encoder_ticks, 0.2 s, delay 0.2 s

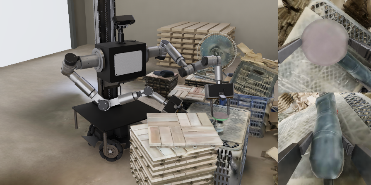R joints 138 -115 -136 -59 -1 52 47, 570 182 416, 70 50 -50, 37 -86 -35, 50. L joints -155 -98 113 -50 -20 95 2, 737 252 497, 28 -13 -95, -45 -89 -1, 91. Torso joints 124. Base. Camera 1622 -979 1153, -76 56 -34, 59 81 0
3615,737,503,1372,2040,2637,2584,50,280,935,3339,1484,1824,3126,2067,91,124,0,0,2048

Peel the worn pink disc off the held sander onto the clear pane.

3615,737,503,1372,2040,2637,2584,9,287,936,3340,1470,1828,3127,2066,76,124,0,0,2048
